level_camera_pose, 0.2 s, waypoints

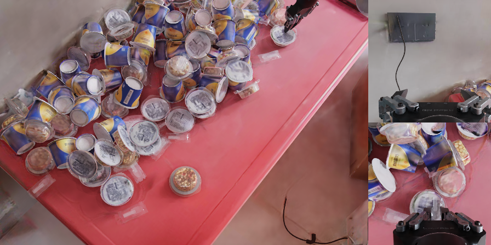R 297 854 810, -12 98 16, 80 0 60, 18. L -400 661 169, -57 28 77, 80 0 59, 104. Camera 892, 0 86 51, 100 0 0
R574713452488598516580500560018 L400665292443528577580500559104

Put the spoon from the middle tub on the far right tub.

R574714453488598516580500560006
